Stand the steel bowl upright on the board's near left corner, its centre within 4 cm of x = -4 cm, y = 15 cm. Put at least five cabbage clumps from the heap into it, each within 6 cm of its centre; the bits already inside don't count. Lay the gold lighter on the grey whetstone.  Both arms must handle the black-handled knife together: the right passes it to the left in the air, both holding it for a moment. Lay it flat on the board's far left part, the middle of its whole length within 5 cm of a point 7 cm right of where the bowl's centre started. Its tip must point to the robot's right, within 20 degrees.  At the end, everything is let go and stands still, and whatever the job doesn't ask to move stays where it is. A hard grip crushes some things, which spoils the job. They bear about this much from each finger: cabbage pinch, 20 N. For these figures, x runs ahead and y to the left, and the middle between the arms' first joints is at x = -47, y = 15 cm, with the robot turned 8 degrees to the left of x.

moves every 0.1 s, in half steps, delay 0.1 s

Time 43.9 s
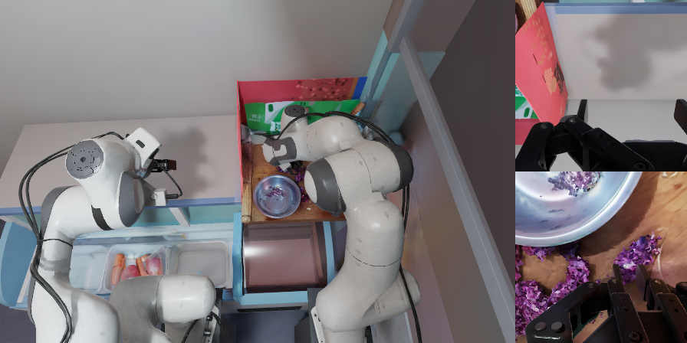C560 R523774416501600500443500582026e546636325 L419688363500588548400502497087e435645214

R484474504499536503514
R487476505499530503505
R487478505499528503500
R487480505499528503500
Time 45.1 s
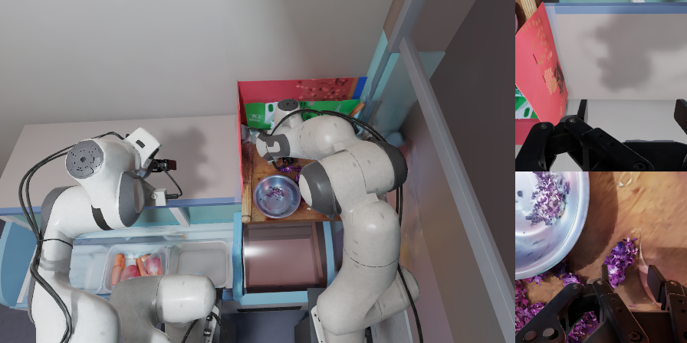C560 R518771418500600500466500594045e543636325 L419688363500588548400502497087e435645214

R501492497498506501500
R499492498
R498494497
R498496497
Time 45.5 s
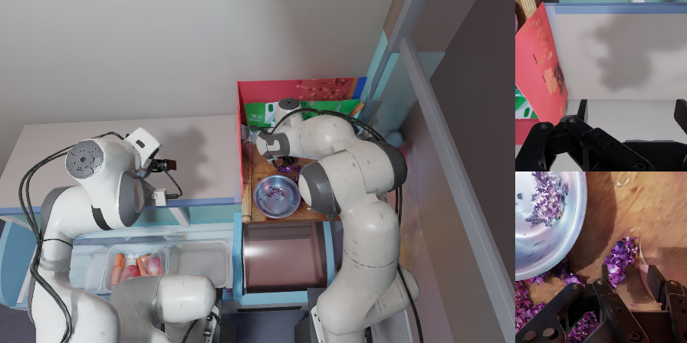C560 R518770418500600500469500595045e543636325 L419688363500588548400502497087e435645214

R501498497
R502498496
R502498496
R501498497
R501498497
R501498497
R501498497
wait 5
R495520499500504500500
R488540502500508500500
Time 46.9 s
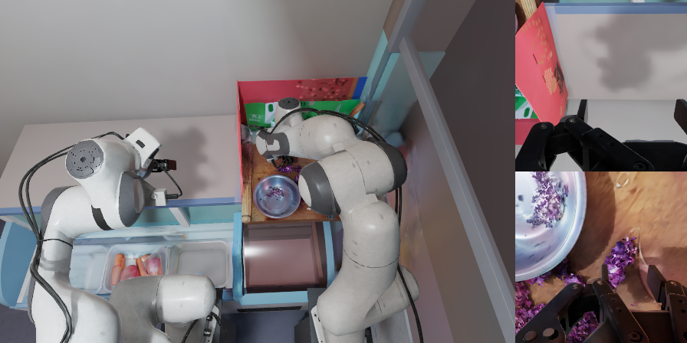C560 R518770418500600499469501595045e543636324 L419688363500588548400502497087e435645214

R486538503501508502500
R484550509503506501500
R486554515503506501500
R487556517504506500500
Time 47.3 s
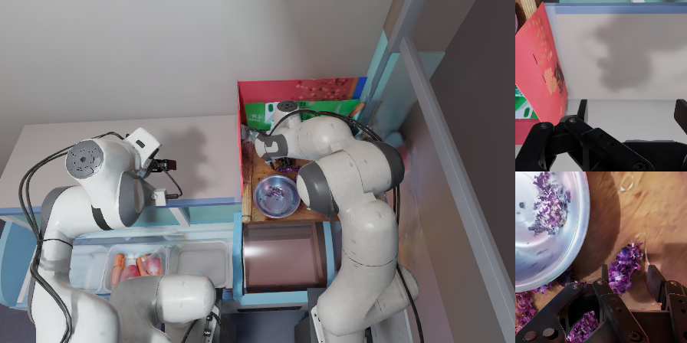C560 R517773416500600498472502596045e542637325 L419688363500588548400502497087e435645214

R488548519505504501500
R489544520
R491538521
R491536521
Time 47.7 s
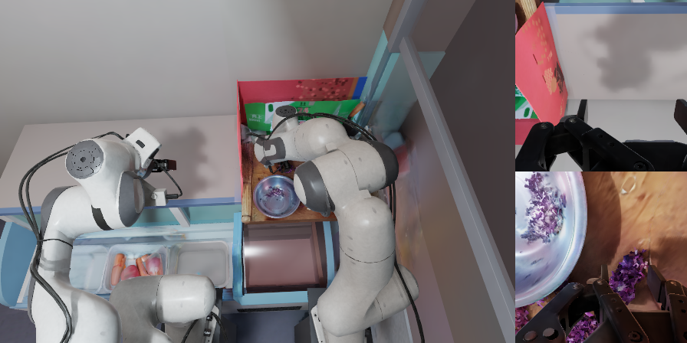C560 R517778416501600498473502596045e540640327 L419688363500588548400502497087e435645214

R491530521
R491530521
R491532521
R491534521
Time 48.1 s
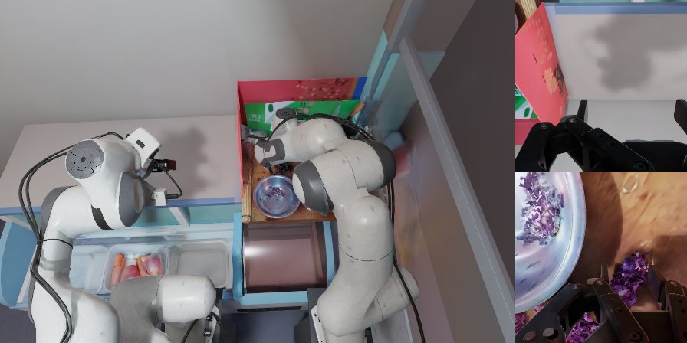C560 R517781416501600498473502596045e540641329 L419688363500588548400502497087e435645214

R490532522
R490526522
R490522522
R490518522
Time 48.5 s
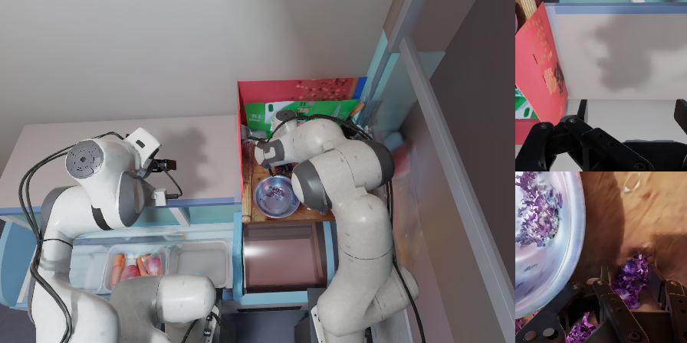C560 R517783416501600498474502596045e540642329 L419688363500588548400502497087e435645214

R488516523
R490516522
R490516519
R494512513
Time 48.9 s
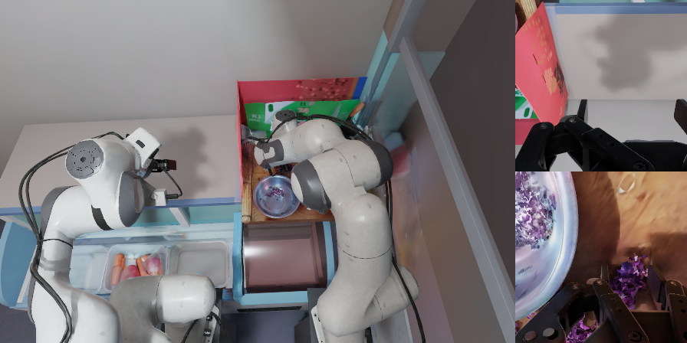C560 R516784417500600500474500597045e539643330 L419688363500588548400502497087e435645214

R496508509
R500502504
hold
R502496499
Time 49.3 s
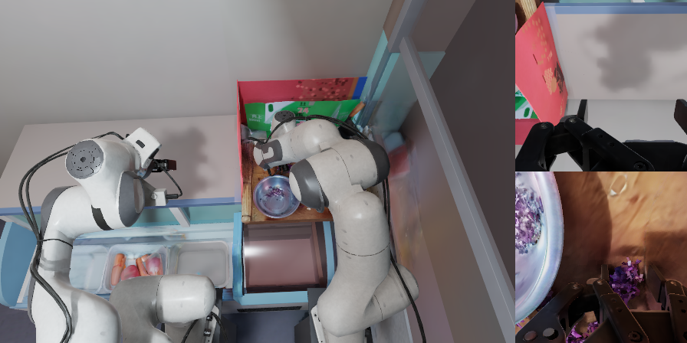C560 R515785419500600500474500597045e539644332 L419688363500588548400502497087e435645214

R502496496
R502496496
R502496496
R502496496
R500496496
R500496496
R500496496
R501496495
R502496496
R502496496
R502496496497500499484
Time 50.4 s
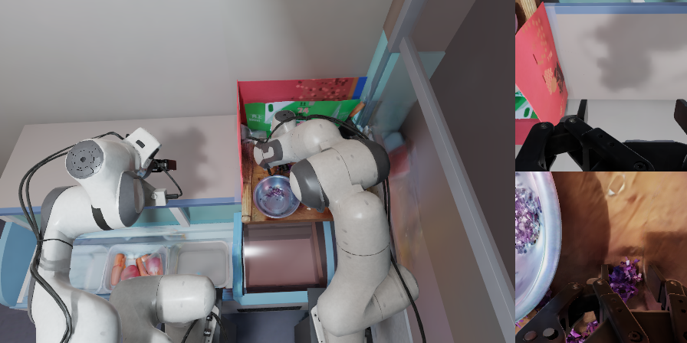C560 R515785419500600501474499597045e539644332 L419688363500588548400502497087e435645214

R501498495497500499484
R501500495497500499487
R501500495
R501500495
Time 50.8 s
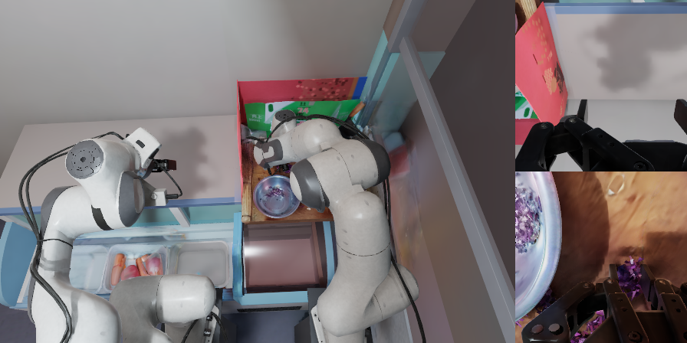C560 R515785419500600500474500597028e539644332 L419688363500588548400502497087e435645214

R502500496
hold
hold
hold
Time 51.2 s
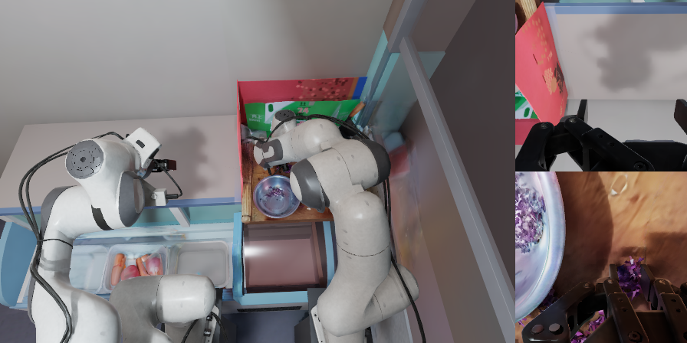C560 R516785419500600499474500597028e539644331 L419688363500588548400502497087e435645214

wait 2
R500470500501502502500
R499440498499506503500
R497404490500510504500
R496380481499514507500
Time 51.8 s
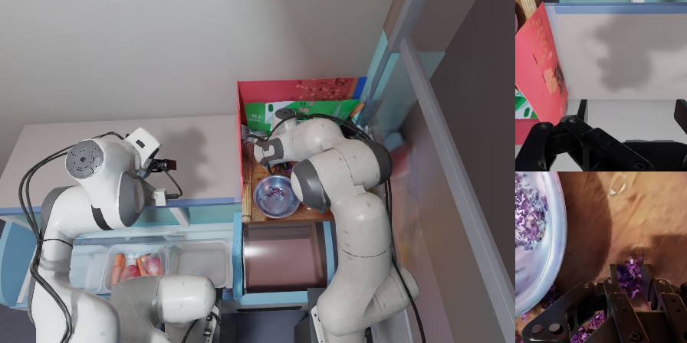C560 R516781419499600499475501597028e540642330 L419688363500588548400502497087e435645214

R494396453499520507500
R491422427498524508500
R490452414497524506500
R485478401497522506500
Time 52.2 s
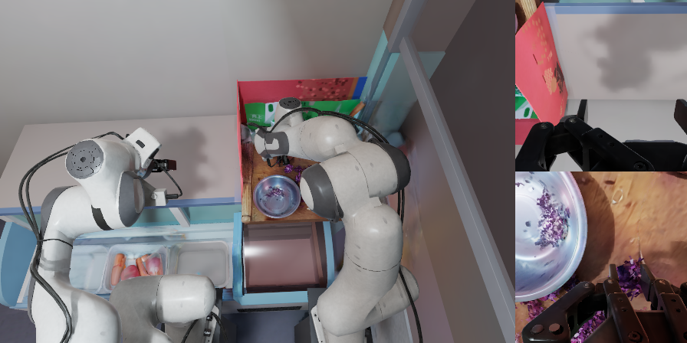C560 R515766414495600499482500598028e543634321 L419688363500588548400502497087e435645214

R481490398499522507500
R479496399501522506500
R478498402504524507500
R479496403504524507500
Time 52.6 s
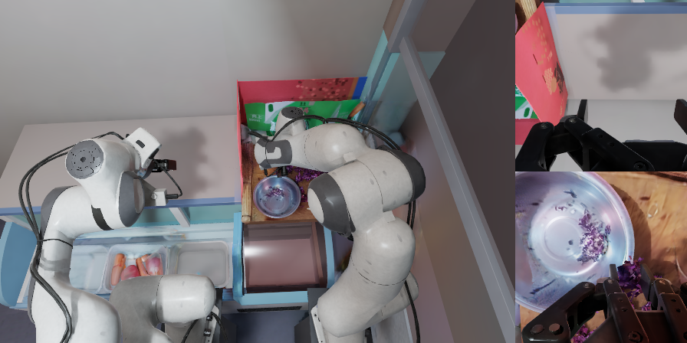C560 R512765397491600496492504600028e546627311 L419688363500588548400502497087e435645214

R479494406505524509500
R480498408505524509500
R480504408505524509500
R484508419504522507500
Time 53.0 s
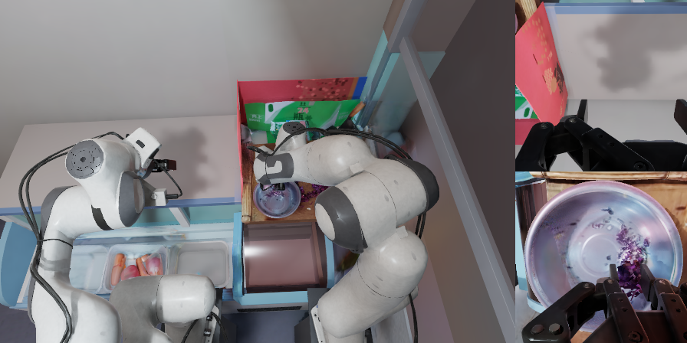C560 R510766385487599496500504600028e547624304 L419688363500588548400502497087e435645214

R488526442505518504500
R492536466505514504500
R491544484505512501500
R492538498505508501500
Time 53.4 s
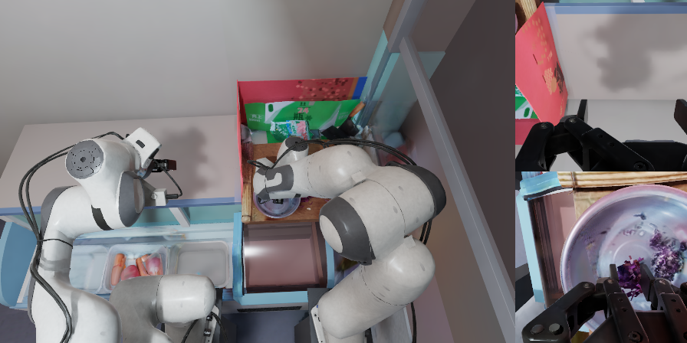C560 R509769374485599496507505600028e548622300 L419688363500588548400502497087e435645214

R491538508505506501500
R492538514505504501500
R492536518
R495536519
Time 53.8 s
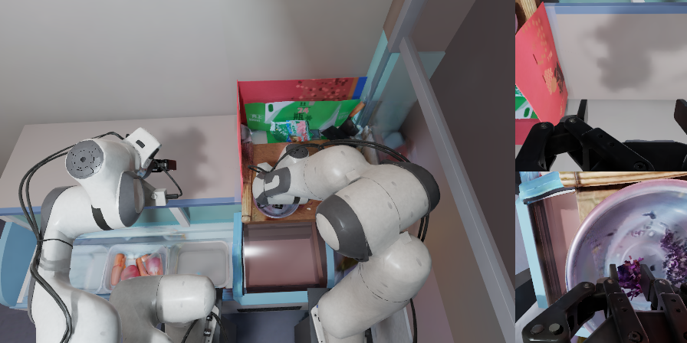C560 R508773372484599496510505599028e547623302 L419688363500588548400502497087e435645214

R495532519
R493530520
R493530520
R492528523
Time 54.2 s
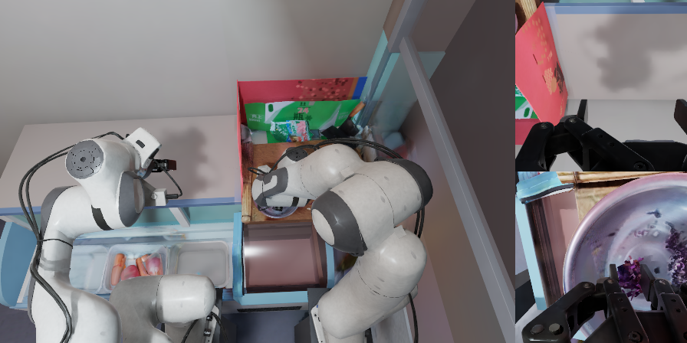C560 R508777371484599496510505599028e545624305 L419688363500588548400502497087e435645214

R492522523
R493516525
R494510526
R493508527
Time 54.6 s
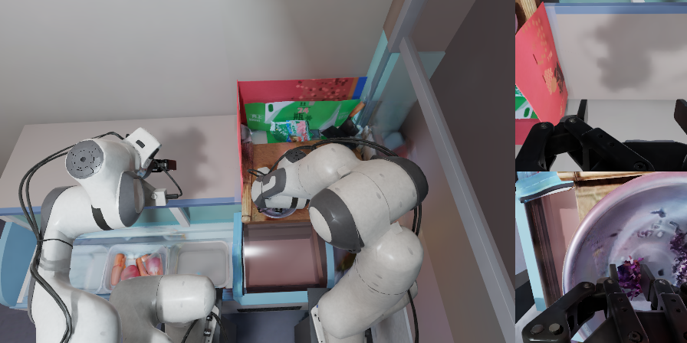C560 R508779371484599496510505599028e544625306 L419688363500588548400502497087e435645214

R493508527
R494508522
R495508515
R498506508
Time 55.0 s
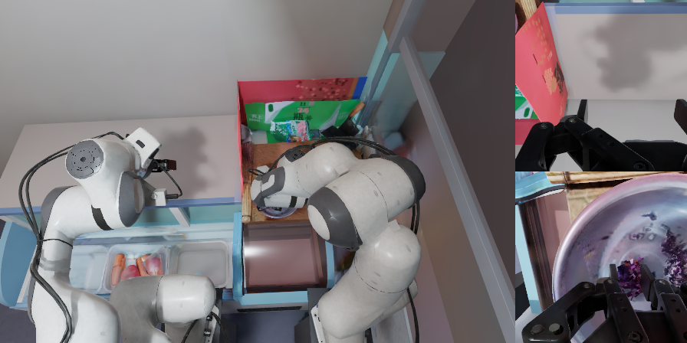C560 R508779373484599498510503599028e544626307 L419688363500588548400502497087e435645214

R499502503
hold
hold
R501496497
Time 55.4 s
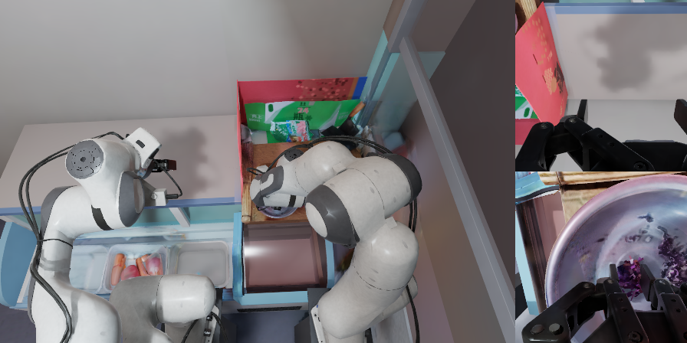C560 R507780374484599499510503599028e543627309 L419688363500588548400502497087e435645214

R501496497
R501496497
R501496497
R501496497
R501496497
R501496497
R501496497500500500511
R501496497500500500511
R501498497500500500508
hold
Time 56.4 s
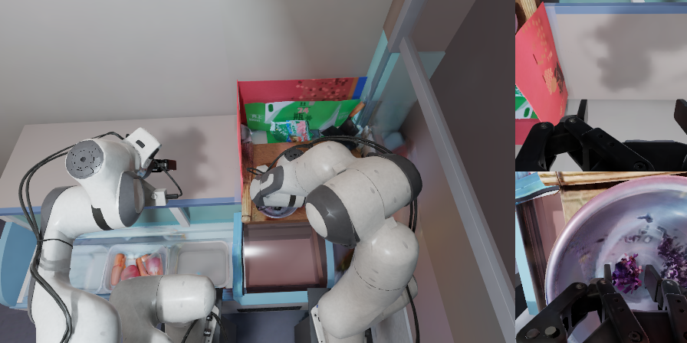C560 R507780375484599499510503599039e543626309 L419688363500588548400502497087e435645214

R502500496
R502500496
R502500496
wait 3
R504470500
R509440500
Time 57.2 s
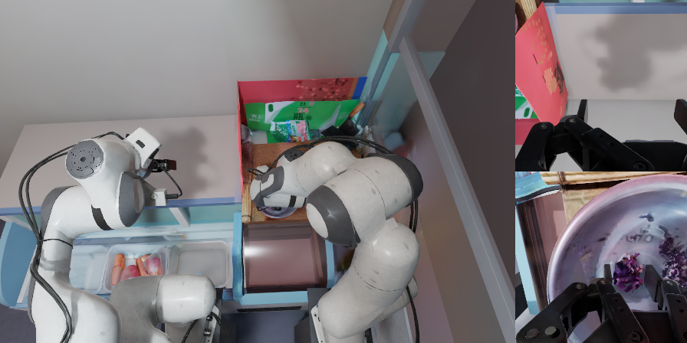C560 R507780374484599499510503599039e544626308 L419688363500588548400502497087e435645214

R521414520500500496500
R534398540499500494500
R538426563500502491500
R538458582499504489500
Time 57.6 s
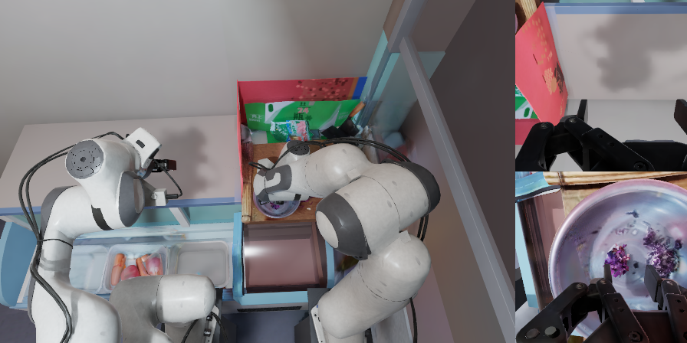C560 R510770378484599500509502600039e547623302 L419688363500588548400502497087e435645214

R534492589498504488500
R532516597497504486500
R531528602496502484500
R530534605496502484500
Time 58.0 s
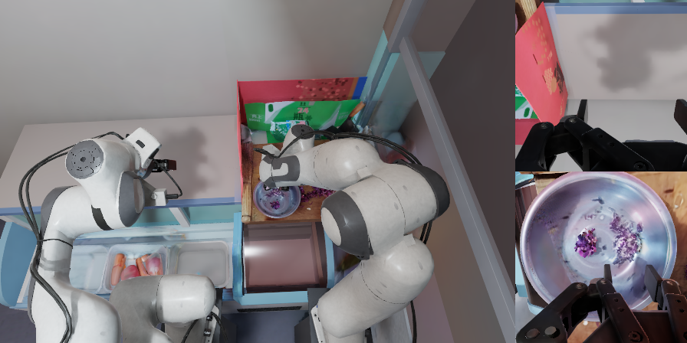C560 R515764388487599502509500600039e549623303 L419688363500588548400502497087e435645214

R529534608496502484500
R528534606496502484500
R525532596496504484500
R523530584497504486500
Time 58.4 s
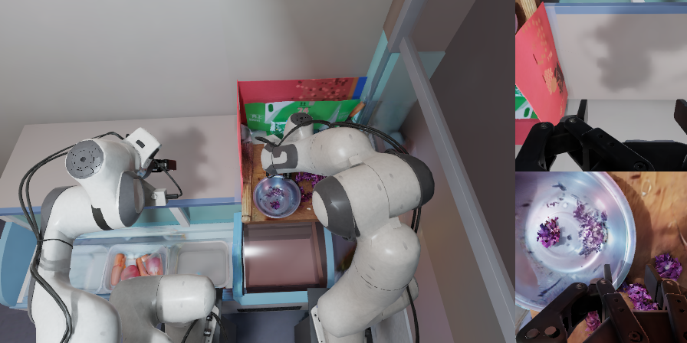C560 R519766401492600501509499600039e547627311 L419688363500588548400502497087e435645214

R518528572496502489500
R516524560496502489500
R515522551496502489500
R514522545496502489500
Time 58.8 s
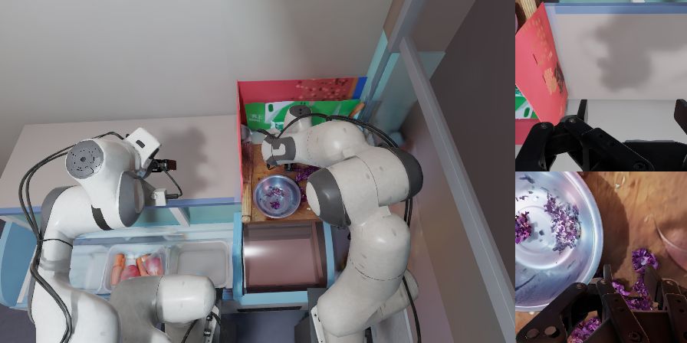C560 R521767410494600501509499600039e545630317 L419688363500588548400502497087e435645214

R513520539497502490500
R512520537497502490500
R513520534497502490500
R513520534497502490500
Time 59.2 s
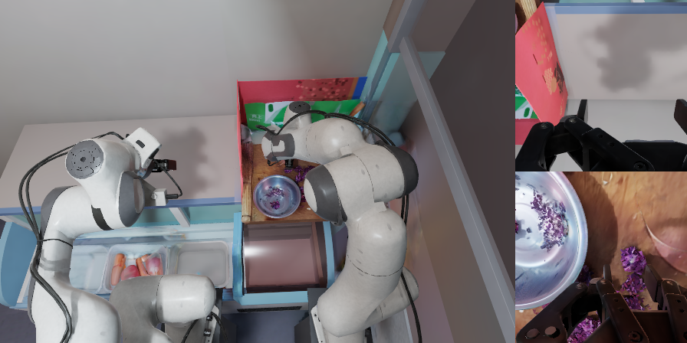C560 R522767413495600501509499600039e545632319 L419688363500588548400502497087e435645214

R511520528497502490500
R511520524497502490500
R508520518498502492500
R509518516498502492500
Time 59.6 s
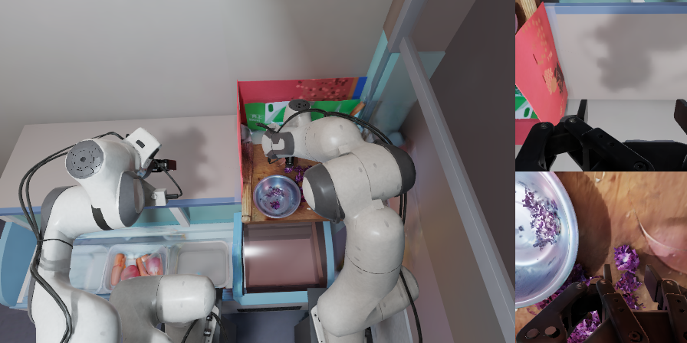C560 R523768416496600501509499600039e544633321 L419688363500588548400502497087e435645214

R508518514498502492500
R508516514498502492500
R504516511498502492500
R502512508
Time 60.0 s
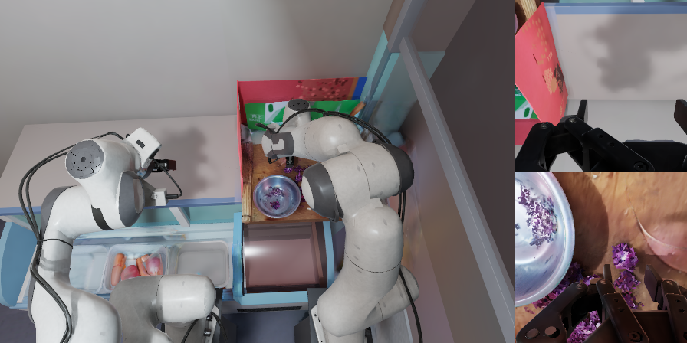C560 R524769417498600500510500600039e544634322 L419688363500588548400502497087e435645214

R499506505
hold
R497496499
R498496497
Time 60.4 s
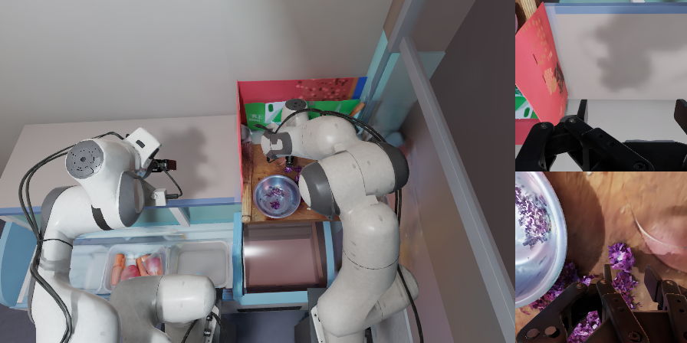C560 R524770418500600500510500599039e543636324 L419688363500588548400502497087e435645214

R500496496
R501498495
R501498495
R501498495
R500498496
R500498496
R500498496
R500520496
R500540496
R498550497
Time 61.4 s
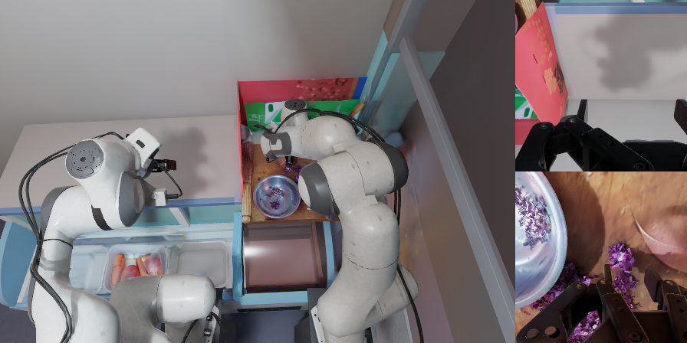C560 R524771417501600499510501599039e542636324 L419688363500588548400502497087e435645214

R497558502
R495556507
R493550511
R491542512505500504500
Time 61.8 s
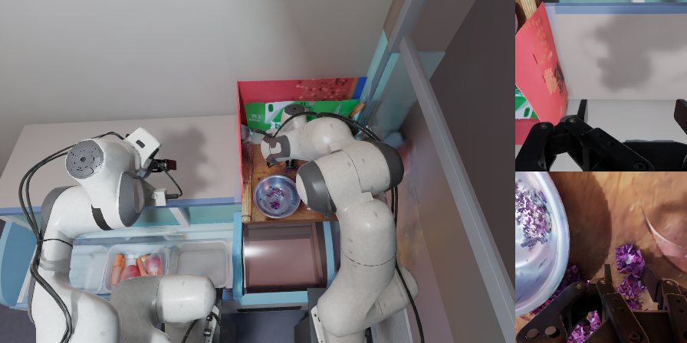C560 R525777416502600498510502599039e542638326 L419688363500588548400502497087e435645214

R489530513505500504500
R489528513503500505500
R489526513503500505500
R489530513504500507500
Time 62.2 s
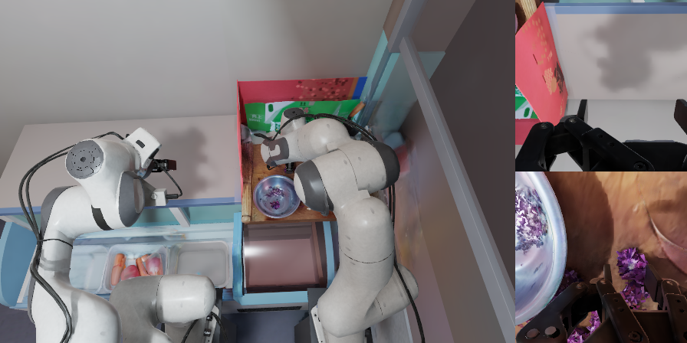C560 R525780416502600498510502599039e541640328 L419688363500588548400502497087e435645214

R488532516504500507500
R490528515504500507500
R490522515503500505500
R490516515504500507500
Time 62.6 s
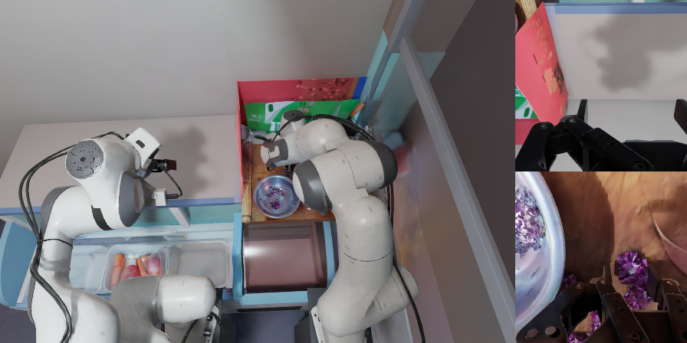C560 R525783415502600498510501599039e540641329 L419688363500588548400502497087e435645214

R489512518504500507500
R489512518504500507500
R490512515504500507500
R492512514
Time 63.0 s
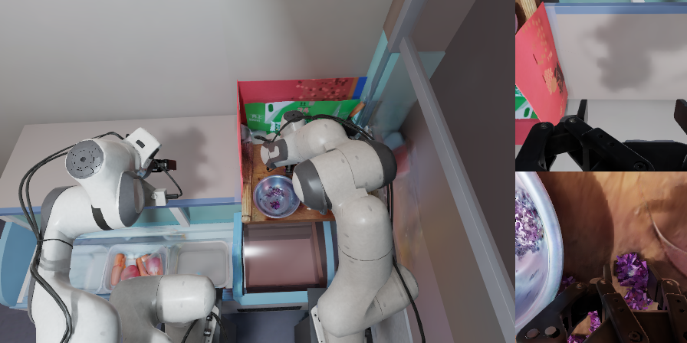C560 R524783416502600499511501599039e540641329 L419688363500588548400502497087e435645214

R497508511
R498504508
R499500505
hold
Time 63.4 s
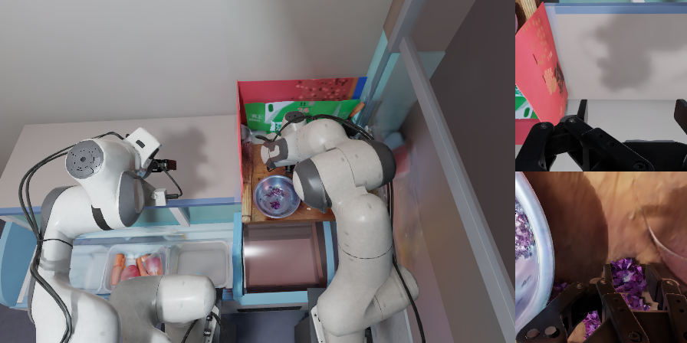C560 R524785417500600500510500599039e541642330 L419688363500588548400502497087e435645214

hold
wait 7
R501502497
R501502497
R501502497499500498483
